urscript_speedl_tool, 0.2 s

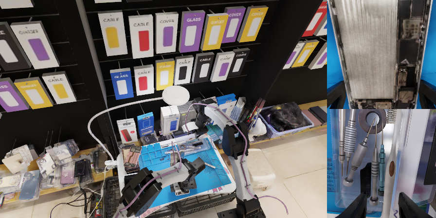R 191 921 639, -16 98 -7, -35 1 94, 33. L 93 986 357, -3 100 8, 99 2 15, 76. Camera 1000, 0 74 68, 100 0 0

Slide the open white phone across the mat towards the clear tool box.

speedl(in_tool([0.000, 0.000, 0.000, 0.00, 0.00, 0.00]), a=5) # right
rq_move(165) # right
speedl(in_tool([-0.003, -0.002, 0.002, 0.00, 0.00, 0.00]), a=5) # left
rq_move(55) # left
